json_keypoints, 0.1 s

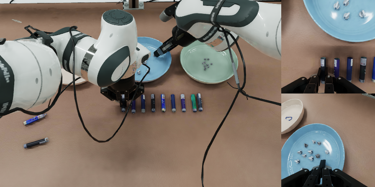R 707 -79 33, 12 58 -81, 76 -58 -30, 3. L 514 38 17, -1 0 -100, 0 -100 0, 12. Camera -8 -2 854, 55 -1 -83, -1 -100 1
{"right": {"points": [693.1, -148.2, 129.9, 698.8, -72.7, 36.1, 716.0, -85.7, 29.4]}, "left": {"points": [515.4, 38.5, 137.1, 514.4, 22.3, 17.1, 514.4, 54.4, 17.1]}}

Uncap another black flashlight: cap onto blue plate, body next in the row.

{"right": {"points": [693.0, -148.2, 130.0, 690.2, -66.5, 39.4, 724.4, -92.2, 26.2]}, "left": {"points": [515.0, 38.3, 136.9, 514.4, 15.1, 16.9, 514.5, 61.5, 16.9]}}
